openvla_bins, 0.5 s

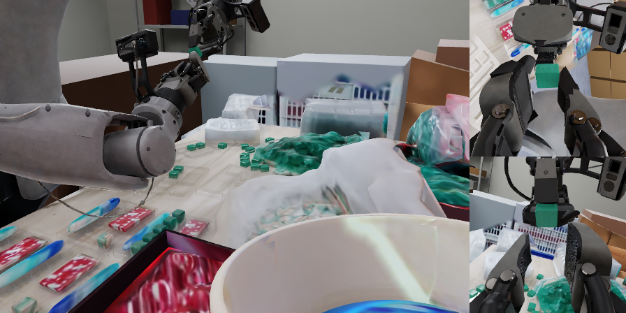R -80 -175 757, 26 -70 66, 87 -12 -48, 30. L -72 -211 781, -23 76 -61, -44 -63 -63, 18. Camera 352, -1 -94 -34

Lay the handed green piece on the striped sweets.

130 118 135 128 128 128 66 128 128 128 128 128 128 0
